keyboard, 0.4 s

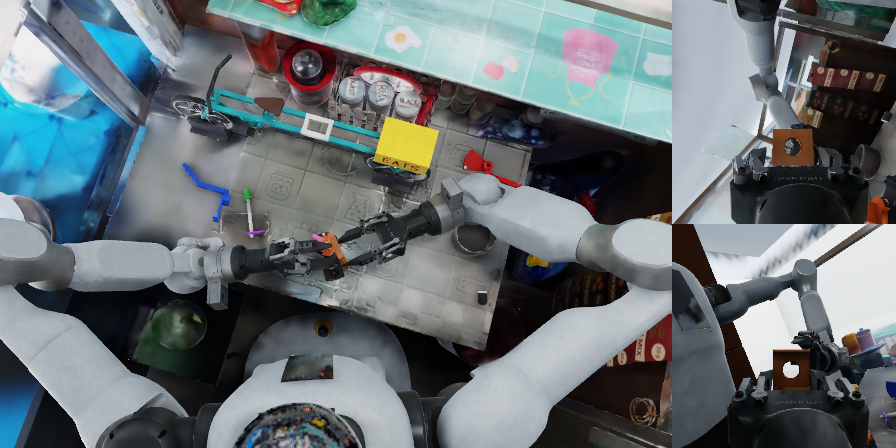R 14 971 118, -92 -9 -37, -38 38 85, 47. L -6 971 115, 98 -21 6, 22 93 -31, 69. Camera 1182, 0 98 18, 100 0 0

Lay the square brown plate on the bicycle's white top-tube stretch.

R> x13 L> d3 r1 x29
